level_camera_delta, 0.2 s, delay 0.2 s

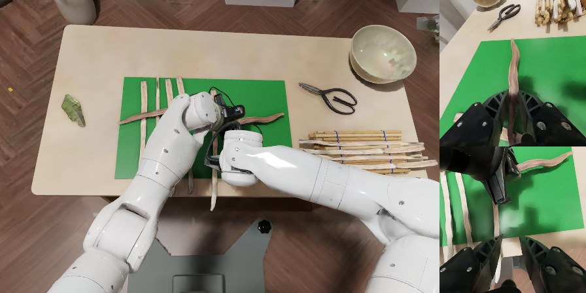R 97 824 254, 3 97 23, 100 -1 -9, 32. L 120 854 409, 53 79 30, 22 21 -95, 15. Camera 890, 8 93 36, 100 -8 0

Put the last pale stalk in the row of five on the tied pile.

R462520489499495501501 L500500500500500500485
